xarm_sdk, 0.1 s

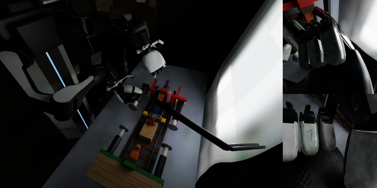R 373 124 134, 100 -10 0, 0 0 100, 28, tips 39 95 68, 40 41 73, 23 74 8, 39 72 -5, 53 72 -17. L 390 228 231, -32 4 -95, 87 -40 -31, 38, tips 28 -104 73, 31 -41 75, 20 -74 9, 32 -73 -5, 47 -73 -20. Camera 619 -317 679, -32 60 -73, 88 47 0
right.set_servo_cartesian([373.2, 123.7, 134.3, 90.1, 0.0, 84.4])
right.set_gripper_position(252)
right.move_thumb(39.0, 95.1, 67.7)
right.move_index(39.9, 41.2, 72.9)
right.move_middle(23.4, 73.7, 8.3)
right.move_ring(38.7, 71.8, -4.9)
right.move_little(52.8, 72.4, -16.6)
left.set_servo_cartesian([389.7, 227.9, 231.2, -162.1, 5.5, 67.2])
left.set_gripper_position(337)
left.move_thumb(28.5, -104.4, 73.4)
left.move_index(30.6, -40.5, 75.5)
left.move_middle(19.5, -73.9, 8.9)
left.move_ring(32.0, -72.9, -4.8)
left.move_little(47.4, -72.7, -19.8)

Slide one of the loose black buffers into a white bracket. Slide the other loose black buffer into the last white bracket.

right.set_servo_cartesian([371.8, 127.6, 129.6, 90.1, 0.6, 84.4])
right.set_gripper_position(4)
right.move_thumb(39.1, 95.0, 67.7)
right.move_index(39.9, 41.3, 72.8)
right.move_middle(23.3, 73.7, 8.2)
right.move_ring(38.6, 71.8, -5.0)
right.move_little(52.8, 72.4, -16.7)
left.set_servo_cartesian([389.7, 227.9, 231.1, -162.0, 5.5, 67.2])
left.set_gripper_position(386)
left.move_thumb(28.5, -104.2, 73.4)
left.move_index(30.7, -41.0, 75.3)
left.move_little(47.3, -72.7, -19.9)
